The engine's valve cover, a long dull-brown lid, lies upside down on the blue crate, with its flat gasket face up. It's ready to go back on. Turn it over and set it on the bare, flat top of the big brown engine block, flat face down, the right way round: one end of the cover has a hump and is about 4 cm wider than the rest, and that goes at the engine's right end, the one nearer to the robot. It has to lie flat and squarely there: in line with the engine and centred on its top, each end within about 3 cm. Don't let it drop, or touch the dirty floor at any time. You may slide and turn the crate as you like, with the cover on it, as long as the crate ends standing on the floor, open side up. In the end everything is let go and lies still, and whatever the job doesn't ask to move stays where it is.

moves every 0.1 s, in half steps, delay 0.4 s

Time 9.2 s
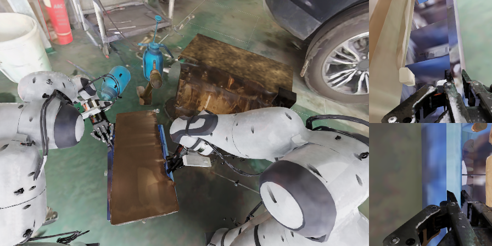C553 R510707329460584463416450478013e566565277 L436708360546556431412541476015e422600312

R516502488 L509502511
R516502488498498500516 L509502513504500500514
R516504488498498500516 L508504515504500500513
R518510486498500500516 L508508517504502500513
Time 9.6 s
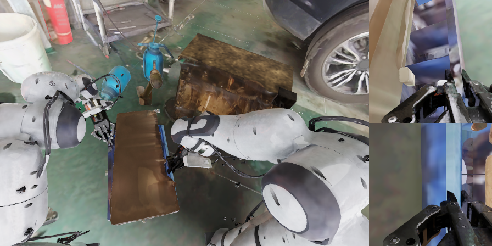C553 R510707329459584465416450479012e567565276 L436707360545555430412541476015e422601313

R507512493498502500507 L509508509500504502506
R500514496 L507512511500506502500
R500514496 L507506509
R502512498 L505500505
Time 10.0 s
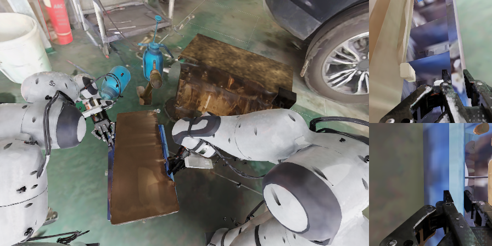C553 R512707328459584464416450479025e567565276 L436708362545556431412542477025e422602313

R504510498 L506498501
R504510500 L506498501
R504510500 L506498501
R504510500 L506498501
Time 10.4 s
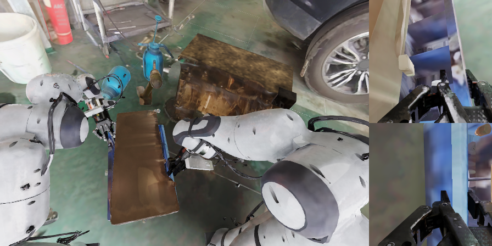C553 R512708327458583463416449480028e567565277 L437710363543557430411541479028e422604315

R504510500 L504498500
R504508500
R504508500
R504508500
R504508500
R504508500
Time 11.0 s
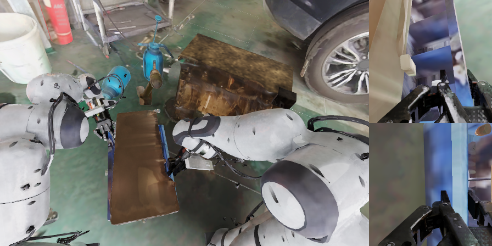C553 R512708327458583463416449480028e566565277 L437710363543557430411541479028e423604315

R504508500
R504508500
R504508500500500498472 L502500500500500500472
R504508500500500498472 L502500500500500500472
R506510501500498498474 L502498498500498500474
R514516504502498496485 L506496497500496498482
R513516506502496496486 L503496492500494498482
R511516507502494496486 L499496490500494496482
R509516509502492496486 L494494481498494496490
